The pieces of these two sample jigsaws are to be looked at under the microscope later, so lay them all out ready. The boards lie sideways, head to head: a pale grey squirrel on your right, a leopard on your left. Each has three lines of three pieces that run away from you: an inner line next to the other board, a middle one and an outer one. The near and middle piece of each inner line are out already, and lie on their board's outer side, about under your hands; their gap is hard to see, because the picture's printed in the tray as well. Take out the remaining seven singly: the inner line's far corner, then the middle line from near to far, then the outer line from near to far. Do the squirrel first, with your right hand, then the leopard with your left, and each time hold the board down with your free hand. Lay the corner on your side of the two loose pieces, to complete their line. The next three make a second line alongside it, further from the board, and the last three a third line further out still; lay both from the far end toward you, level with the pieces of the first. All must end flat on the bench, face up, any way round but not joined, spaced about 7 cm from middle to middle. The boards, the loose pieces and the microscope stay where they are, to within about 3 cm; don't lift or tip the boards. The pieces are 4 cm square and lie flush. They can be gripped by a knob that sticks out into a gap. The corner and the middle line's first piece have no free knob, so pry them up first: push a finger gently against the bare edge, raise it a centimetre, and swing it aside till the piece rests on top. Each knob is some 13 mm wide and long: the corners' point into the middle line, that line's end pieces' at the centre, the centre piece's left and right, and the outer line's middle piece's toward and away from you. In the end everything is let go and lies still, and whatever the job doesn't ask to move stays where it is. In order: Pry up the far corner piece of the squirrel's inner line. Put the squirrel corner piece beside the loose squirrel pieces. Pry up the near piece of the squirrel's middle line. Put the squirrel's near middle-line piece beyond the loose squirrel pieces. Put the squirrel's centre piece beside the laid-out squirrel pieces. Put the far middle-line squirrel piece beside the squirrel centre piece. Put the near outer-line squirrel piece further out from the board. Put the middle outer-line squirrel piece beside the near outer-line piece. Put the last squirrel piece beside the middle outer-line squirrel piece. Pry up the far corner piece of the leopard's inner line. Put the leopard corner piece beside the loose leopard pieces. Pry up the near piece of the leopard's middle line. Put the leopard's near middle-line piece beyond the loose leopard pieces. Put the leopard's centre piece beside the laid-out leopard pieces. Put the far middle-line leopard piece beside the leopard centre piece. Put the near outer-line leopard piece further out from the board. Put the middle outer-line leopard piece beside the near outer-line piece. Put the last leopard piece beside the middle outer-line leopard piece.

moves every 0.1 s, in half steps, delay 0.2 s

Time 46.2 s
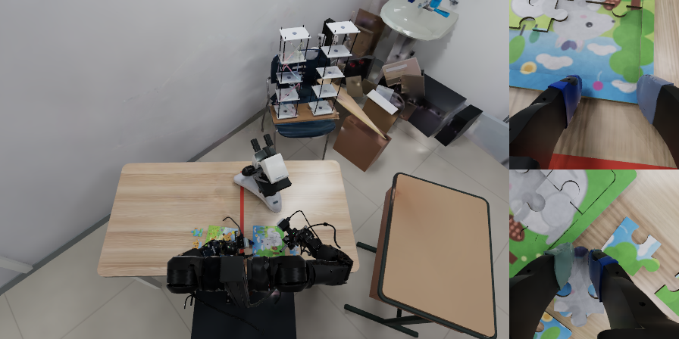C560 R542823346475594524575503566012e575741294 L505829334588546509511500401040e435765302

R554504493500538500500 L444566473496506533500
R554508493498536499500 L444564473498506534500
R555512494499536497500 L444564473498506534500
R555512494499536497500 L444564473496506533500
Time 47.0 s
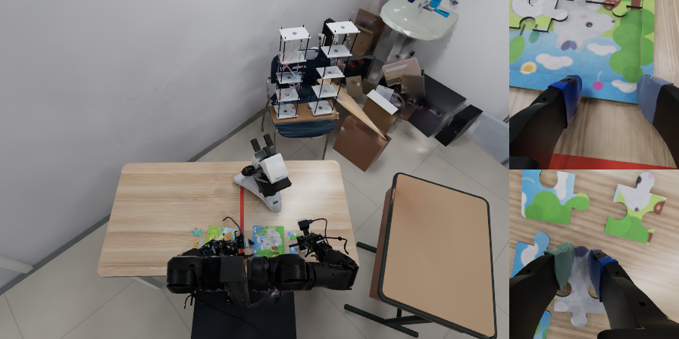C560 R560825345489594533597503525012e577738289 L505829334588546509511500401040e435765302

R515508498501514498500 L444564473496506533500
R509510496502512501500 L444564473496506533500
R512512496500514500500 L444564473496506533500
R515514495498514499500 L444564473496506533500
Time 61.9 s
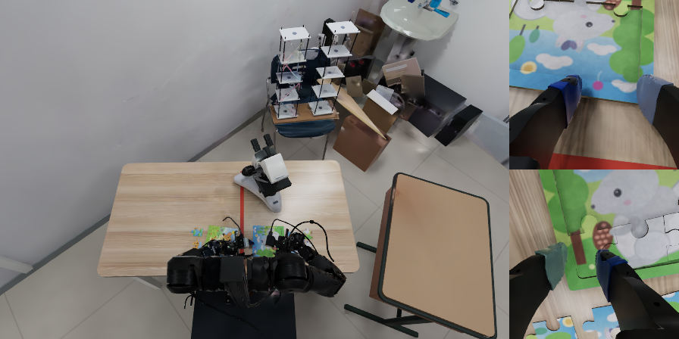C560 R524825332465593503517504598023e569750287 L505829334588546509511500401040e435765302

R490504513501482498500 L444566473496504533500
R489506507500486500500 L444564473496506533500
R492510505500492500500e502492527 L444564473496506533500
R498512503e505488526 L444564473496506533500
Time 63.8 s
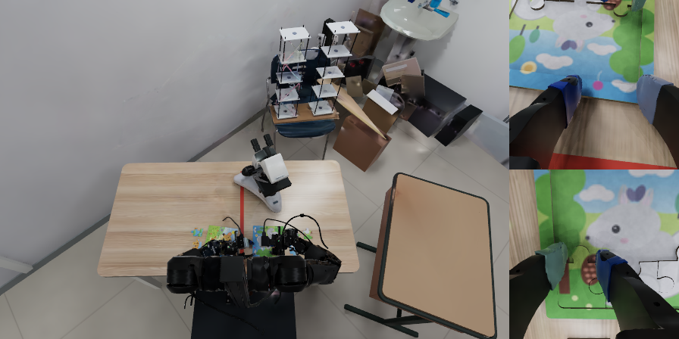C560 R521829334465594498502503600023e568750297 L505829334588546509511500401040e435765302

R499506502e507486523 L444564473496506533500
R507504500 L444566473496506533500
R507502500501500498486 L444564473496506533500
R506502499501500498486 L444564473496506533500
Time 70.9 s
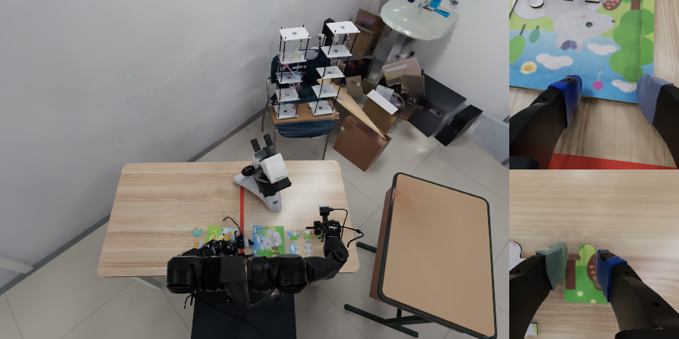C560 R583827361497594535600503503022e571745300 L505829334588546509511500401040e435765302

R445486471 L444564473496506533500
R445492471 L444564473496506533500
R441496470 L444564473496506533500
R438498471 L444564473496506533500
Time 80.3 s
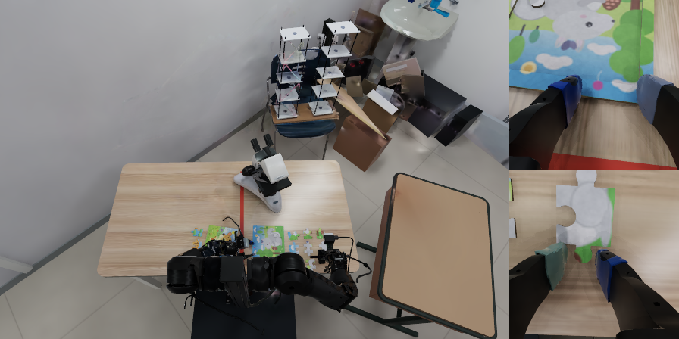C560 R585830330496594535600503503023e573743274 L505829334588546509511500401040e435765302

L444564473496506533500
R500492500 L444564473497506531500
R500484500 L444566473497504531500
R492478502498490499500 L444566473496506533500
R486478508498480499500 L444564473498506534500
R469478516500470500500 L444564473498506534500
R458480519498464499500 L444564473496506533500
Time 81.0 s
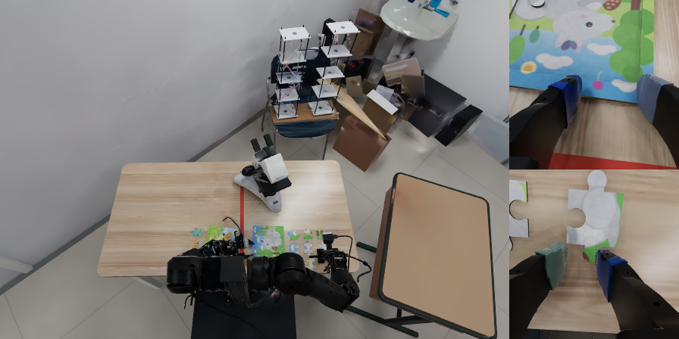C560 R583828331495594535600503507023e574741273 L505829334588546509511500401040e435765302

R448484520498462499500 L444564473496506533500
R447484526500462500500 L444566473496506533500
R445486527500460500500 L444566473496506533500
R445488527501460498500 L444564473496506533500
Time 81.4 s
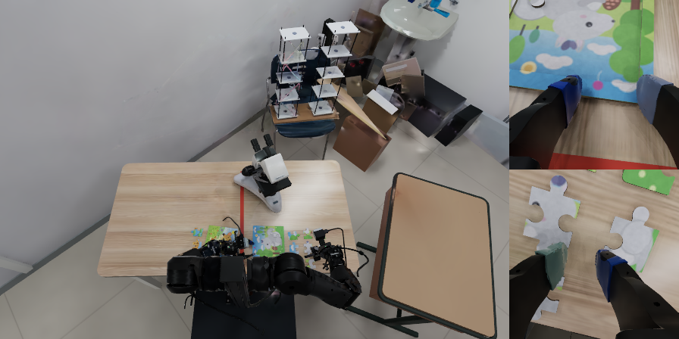C560 R574825334486594532595503531023e575739275 L505829334588546509511500401040e435765302

R445492527501462498500 L444564473498506534500
R444496529500462500500 L444564473498506534500
R442498530502462501500 L444564473496506533500
R442496530502464501500 L444564473497504531500
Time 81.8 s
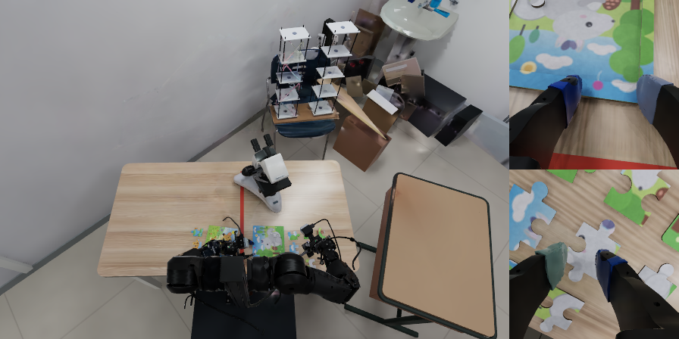C560 R563823339479594527583503556023e575741279 L505829334588546509511500401040e435765302

R443498528500464500500 L444566473497504531500
R443496531502462501500 L444566473496506533500
R443496531502462501500 L444564473496506533500
R446498530501464498500e491508549 L444564473498506534500
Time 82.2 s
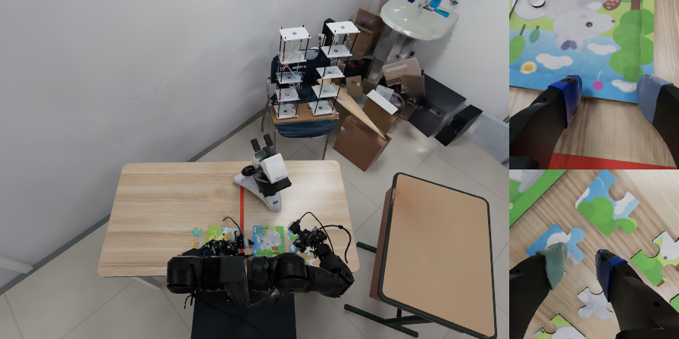C560 R550823343472594520564503576023e573745285 L505829334588546509511500401040e435765302

R444500529500464500500e491506553 L444564473498506534500
R448500531503462499500 L444564473496506533500
R447502533503462499500 L444566473496506533500
R444504529502464501500 L444564473496506533500
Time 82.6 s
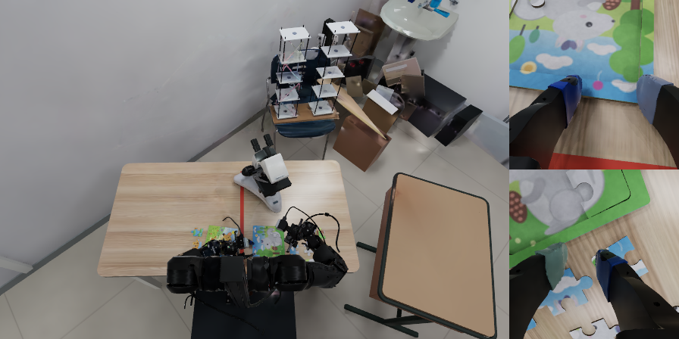C560 R538824348467594510539503592023e570748295 L505829334588546509511500401040e435765302

R466502521502478501500 L444564473496506533500
R476502520501480498500 L444564473496506533500
R476506516499478497500 L444564473496506533500
R472504518501478498500 L444564473496506533500
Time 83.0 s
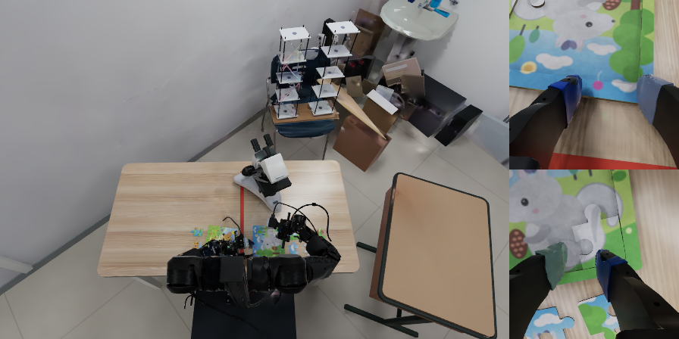C560 R529824352465593505522503598023e567749303 L505829334588546509511500401040e435765302

R483500516503486499500 L444566473496506533500
R489502510501488498500 L444564473496506533500
R490504508501486498500 L444564473496506533500
R488504509501486498500 L444564473496506533500
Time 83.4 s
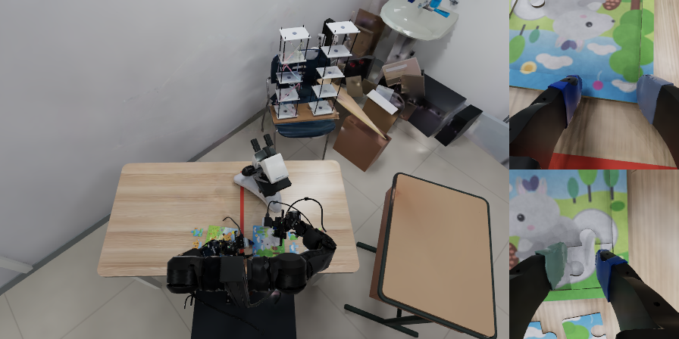C560 R524825354465594501510503599023e565747310 L505829334588546509511500401040e435765302

R493502507500490500500 L444564473496506533500
R498508503 L444566473498506534500
R503514502 L444564473496506533500
R502516501 L444564473496506533500
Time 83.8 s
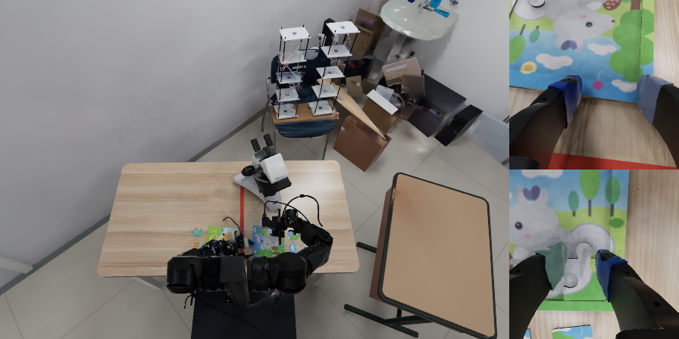C560 R522826354464593498502503600023e563746314 L505829334588546509511500401040e435765302

R502510501 L444566473496506533500
R502504501 L444566473496506533500
L444564473498506534500
L444564473498506534500
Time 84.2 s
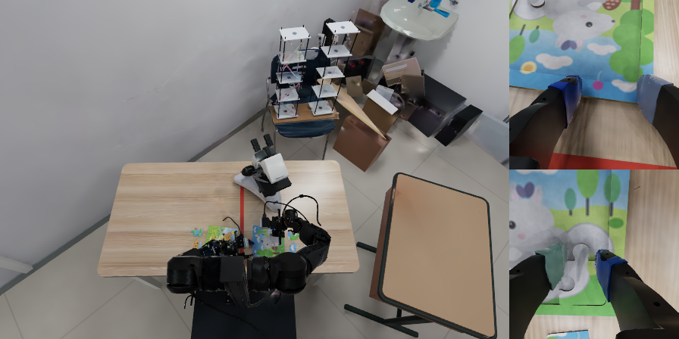C560 R522828355464593498501503600023e562746315 L505829334588546509511499401040e435765302

L444564473496506533500
L444564473497504531500
L444564473497504531500
L444566473496506533500
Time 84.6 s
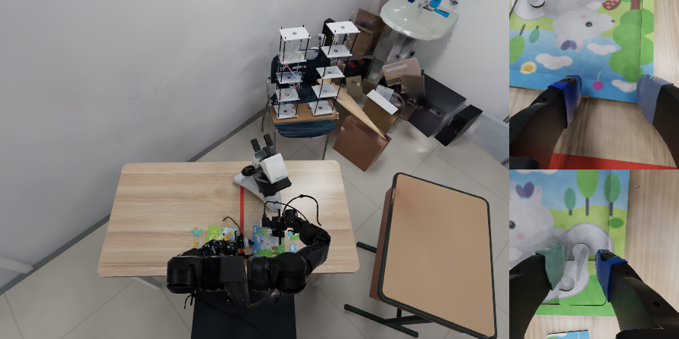C560 R522828355464593498501503600023e562746315 L505829334588546509511500401040e435765302

R504508498501498498500 L444566473496506533500
R507516497501494498500 L444564473496506533500
R505516496 L444564473498506534500
R502512497 L444564473498506534500
R501508498 L444564473496506533500
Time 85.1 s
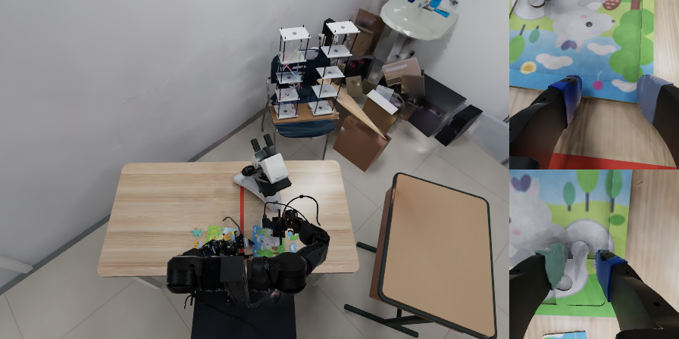C560 R523830355465594498499502600023e561747316 L505829334588546509511500401040e435765302

R503504499 L444564473497504531500
R504504498499500497486 L444564473497504531500
R504504498499500497486 L444564473496506533500
R504504498499500497493 L444564473496506533500
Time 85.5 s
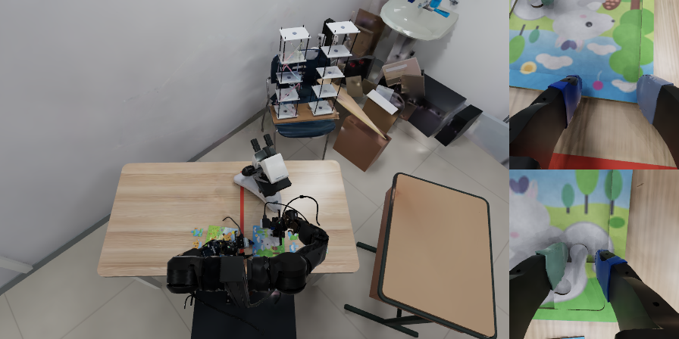C560 R522830355464593498499502600019e560747316 L505829334588546509511500401040e435765302

R504504498 L444566473496504533500
R504504498 L444564473497504531500
R504504498 L444564473497506531500
R504504498499500497504 L444566473496506533500
R504506498 L444566473496506533500
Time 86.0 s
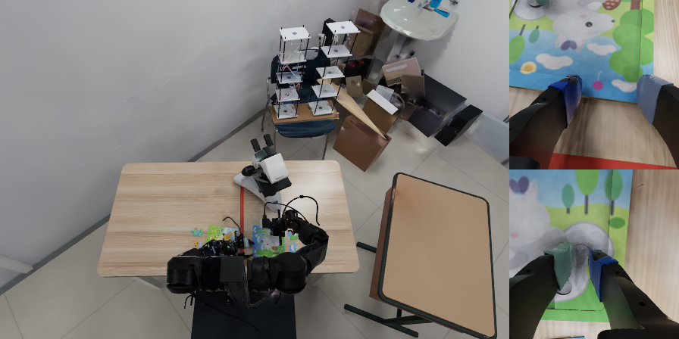C560 R522830355464593497499502600013e560747316 L505829334588546509511500401040e435765302

R502498497 L444564473498506534500
R499490497 L444564473498506534500
R499476497 L444564473496506533500
R502464501 L444566473496504533500
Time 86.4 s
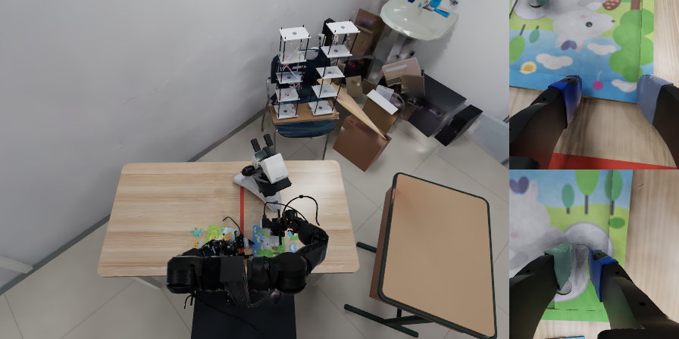C560 R522830355466594497498502600013e561747316 L505829334588546509511500401040e435765302

R502472504 L444564473497504531500
R503486507 L444564473497506531500
R502496501 L444564473496506533500
L444564473496506533500
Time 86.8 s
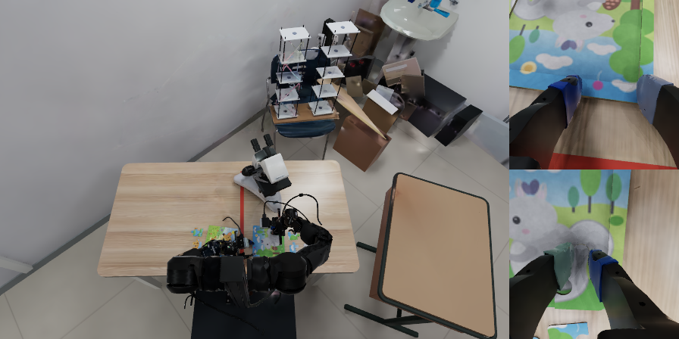C560 R523826355466594498499502600013e563745315 L505829334588546509511500401040e435765302

L444566473496506533500
L444566473498506534500
L444564473498506534500
L444564473496506533500
L444564473496506533500
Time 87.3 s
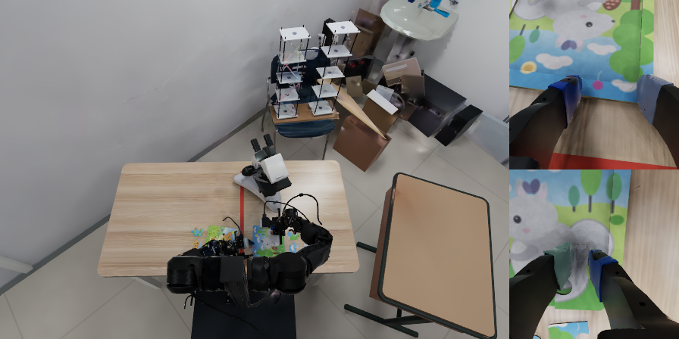C560 R523826355466594497499502600013e563745315 L505829334588546509511500401040e435765302

L444566473496504533500
R516496489 L444564473496504533500
R533494478 L444564473496506533500
R554494465 L444564473496506533500
R562496456 L444564473497504531500
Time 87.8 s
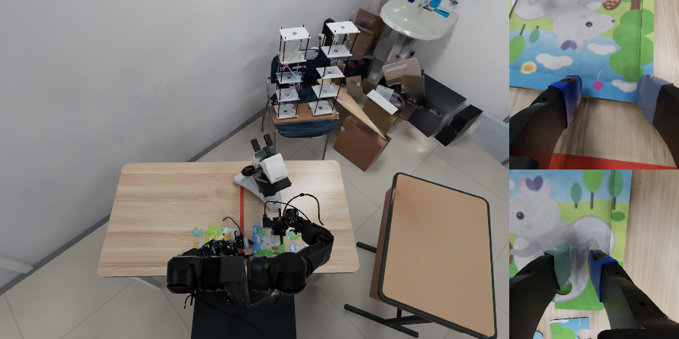C560 R524825354466594497499502600013e565744314 L505829334588546509511500401040e435765302

R560498457498500499500 L444564473497504531500
R558500459 L444564473496506533500
R558502459e526488457 L444566473496506533500
R566502454e525488456 L444566473496506533500
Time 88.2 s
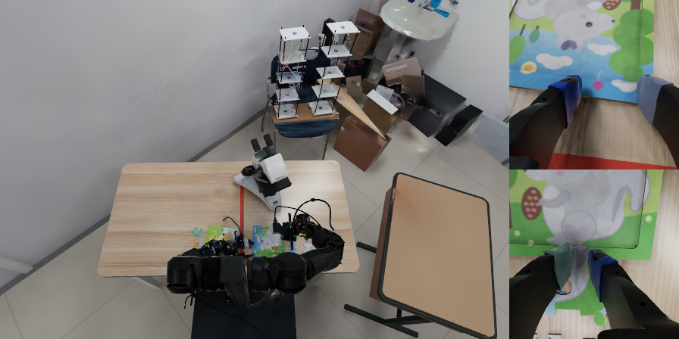C560 R536824346465594497498502600013e572739307 L505829334588546509511500401040e435765302

R563502454499500502500 L444564473496506533500
R563502454 L444564473496506533500
R564502457 L444564473496506533500
R570504451 L444564473496506533500
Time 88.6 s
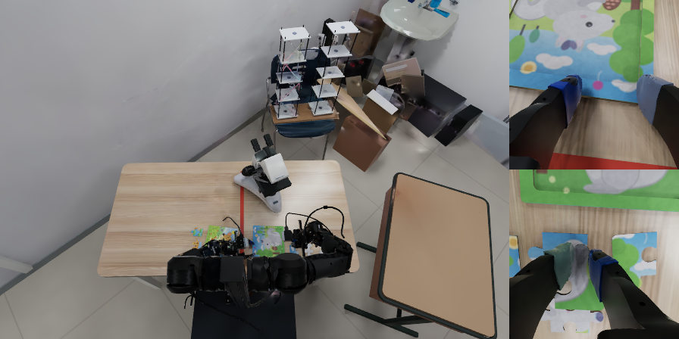C560 R547824338465593497497502600013e576736301 L505829334588546509511500401040e435765302

R569504453 L444564473498506534500
R567502452e509488470 L444564473496506533500
R566508454e505496473 L444564473496506533500
R558512459 L444564473496506533500
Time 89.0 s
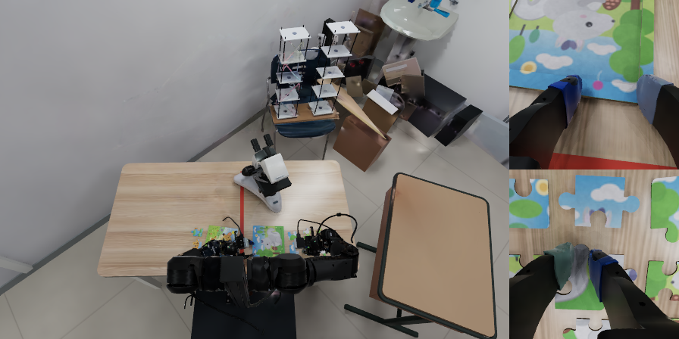C560 R561824329465594496496502600013e579732296 L505829334588546509511500401040e435765302

R551514463 L444564473497506531500
R537510474 L444564473497504531500
R528512477 L444566473496506533500
R522514480 L444564473496506533500
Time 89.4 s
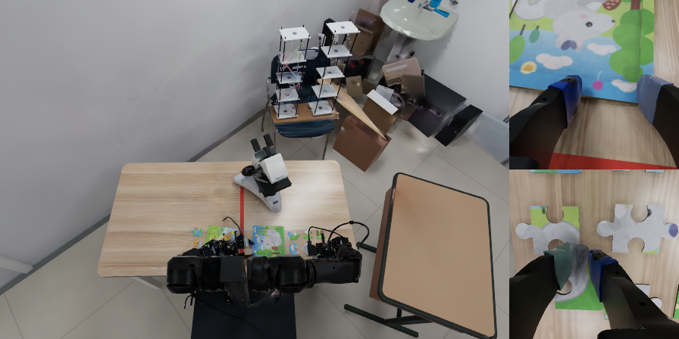C560 R570825324465594498498502600013e580731294 L505829334588546509511500401040e435765302

R515514483 L444564473496506533500
R511512486 L444564473498506534500
R509510489 L444564473498506534500
R506508490e496514491 L444564473496506533500
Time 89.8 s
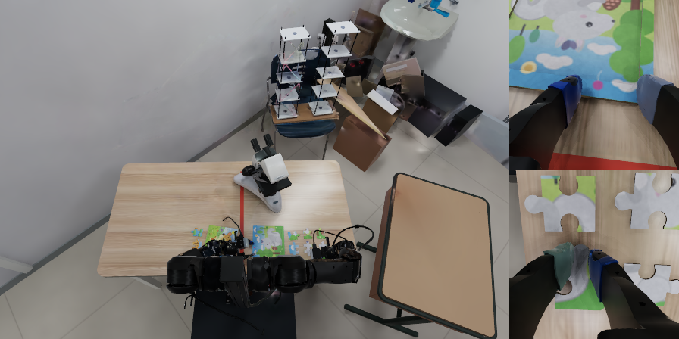C560 R575827321466594498498502600013e579733293 L505829334588546509511500401040e435765302

R501512494e494518491 L444564473497504531500
R497514498 L444566473497504531500
R495514497 L444566473496506533500
R496508500 L444566473496506533500
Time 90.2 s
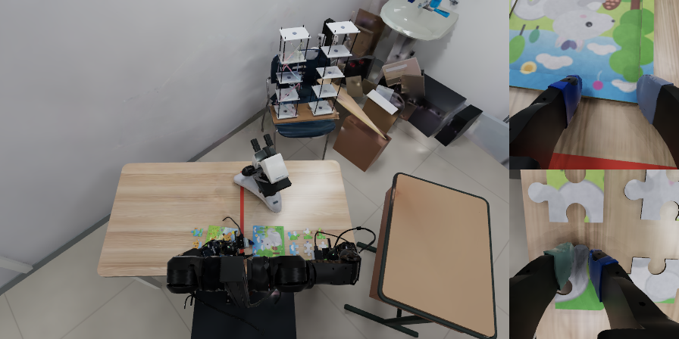C560 R576830319466594497498503600013e578735293 L505829334588546509511500401040e435765302

R497504501502498501514 L444564473498506534500
R497502501502498501510 L444564473498506534500
R497500501499500502505 L444564473496506533500
L444566473496506533500
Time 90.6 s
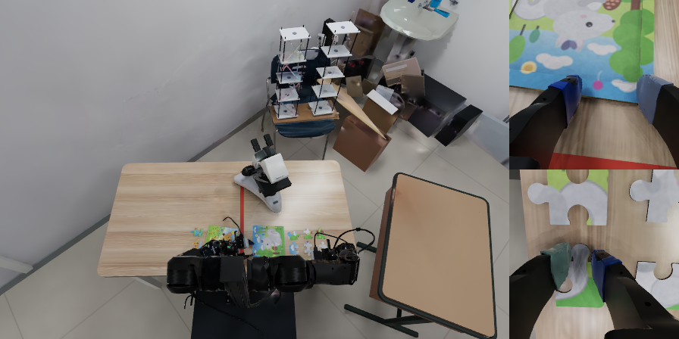C560 R576830319466594497497502600020e578736293 L505829334588546509511500401040e435765302

L444564473496506533500
L444564473496506533500
L444564473496506533500
L444564473496506533500
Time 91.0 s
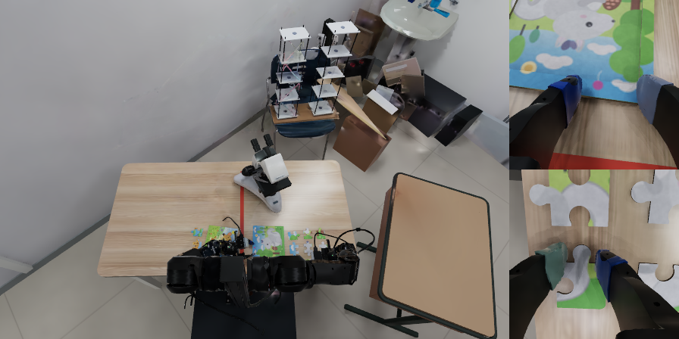C560 R576831319466594496497503600023e578736293 L505829334588546509511500401040e435765302

L444564473496506533500
L444564473496506533500
R500492500 L465546481496506533500
R500484500 L486526489496506533500
R481474505502502504500 L499510494499504528500
R464468506503504507500 L512494500500502519500
R442472506501504510518 L507488500499502509500
R434478504501504510518 L503482495
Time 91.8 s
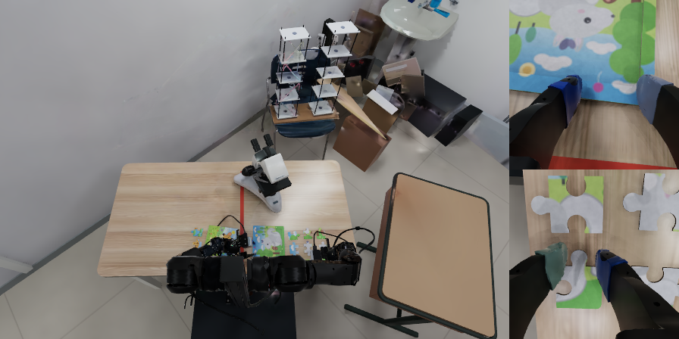C560 R573827320464593498498502600023e579734292 L506829334582557507509500400040e434765301

R430480506500504512510 L499480494
R431482505500504512500 L493478500499502506500
R432484507501506510500 L487478506500506512500
R429486505501506510500 L483474513502506513500
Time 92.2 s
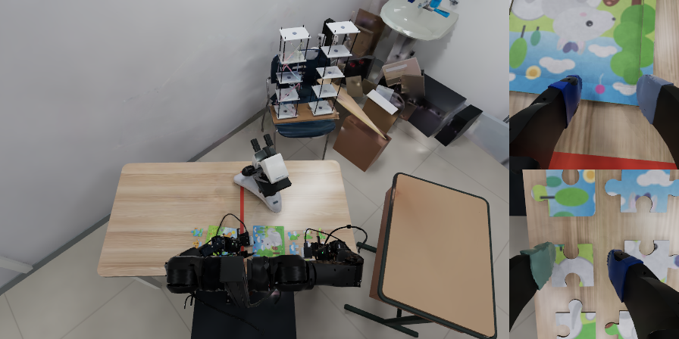C560 R560823321456590500502501600040e580730290 L505826334579561507508500400040e432764301

R451490503500502507500 L489480510502504508500e481486519
R451496503500502507500 L481486519504506512525e482482529
R439500507502504508500 L465494523504510521525
R419498509502504513500 L458490533505510522514
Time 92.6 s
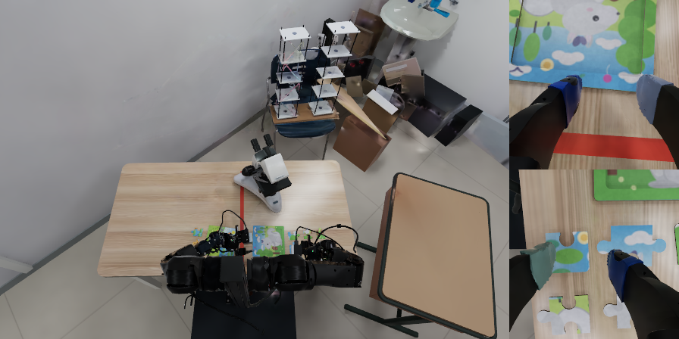C560 R548820323451587502506501600040e580731290 L501823336573569504505501400051e428762303

R447500505502504508500 L476492520503508514500
R447500505502504508500 L475496522503506514500
R437500506500504507500 L464500525502510520500
R419496509502504513500 L453498534502510523500e490476536
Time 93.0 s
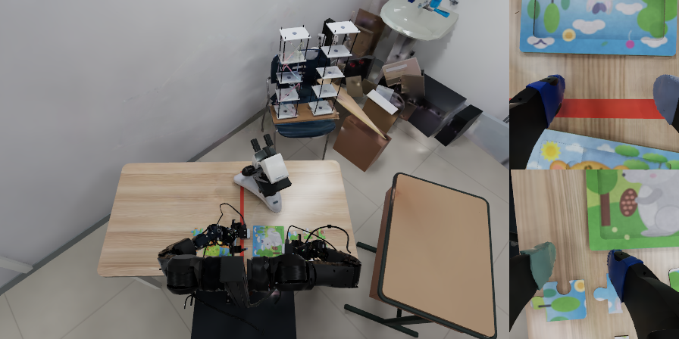C560 R536821325446584504508500600040e579734290 L494822341563577502499504400065e426758308

R446498507501504510500 L469498523503506514500e492480528
R448498508502504508500 L469504521504508517500
R438500509502506508500e487522513 L463506522501510522500
R419496509502506513500e482530515 L457506532501510524500
